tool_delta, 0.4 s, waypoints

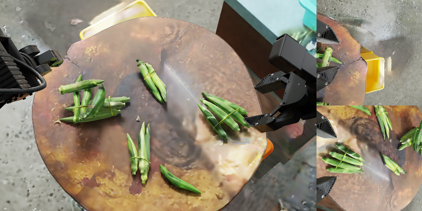R 199 683 302, -47 86 19, 38 0 93, 74. L -241 670 380, -3 86 51, 86 -24 46, 46. Camera 957, 0 92 40, 100 0 0

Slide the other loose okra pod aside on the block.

R500500500500500500501 L488502505520489470499
